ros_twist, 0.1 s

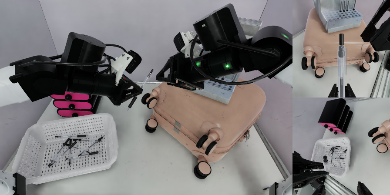R 223 -41 411, 46 65 -61, 35 -76 -55, 40. L 219 38 372, 45 -75 -48, -82 -56 11, 8. Camera -176 8 685, 76 1 -65, 3 -100 2

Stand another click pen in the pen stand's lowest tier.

right_twist: {linear: {x: 0.022, y: 0.032, z: -0.028}, angular: {x: -0.03, y: -0.01, z: -0.03}}
right_gripper: {position: 0.041}
left_twist: {linear: {x: 0.000, y: 0.003, z: -0.003}, angular: {x: 0.00, y: 0.00, z: 0.00}}
left_gripper: {position: 0.000}
